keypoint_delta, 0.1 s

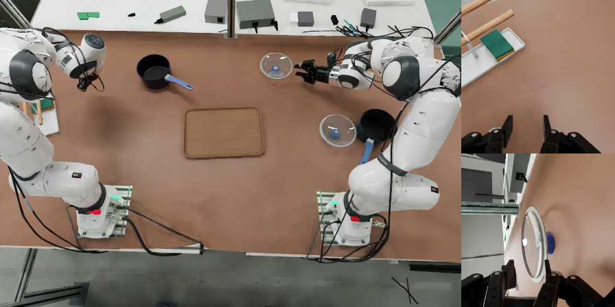R 345 1062 891, -78 38 50, 32 93 -20, 46. L -678 1038 770, -54 84 6, 29 12 95, 45. Camera 1153, 1 93 38, 100 -1 0

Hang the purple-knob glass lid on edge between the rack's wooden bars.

R481532515502506498500498500 L500500500499500495502501504
